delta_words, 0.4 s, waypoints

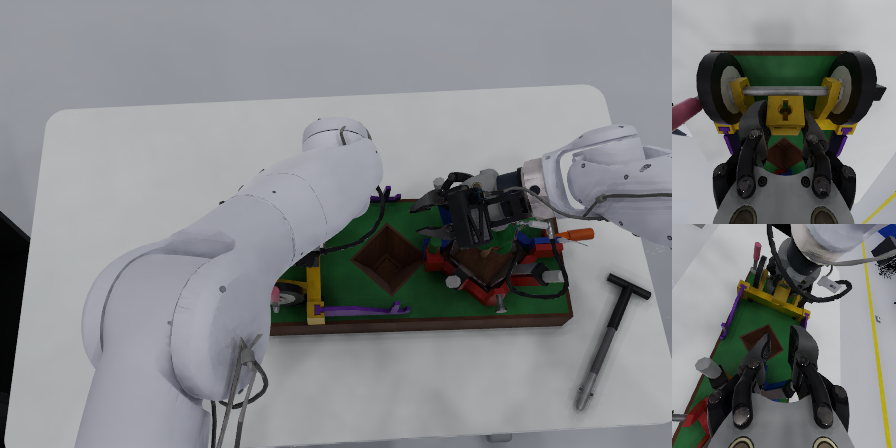R 112 811 354, -89 46 -3, -23 -37 90, 22. L -59 909 353, -26 97 -1, -4 0 100, 40. Camera 1019, 0 92 39, 100 0 0

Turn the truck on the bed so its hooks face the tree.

R right 0 open 1 L down 1 tipaway 0 open 11
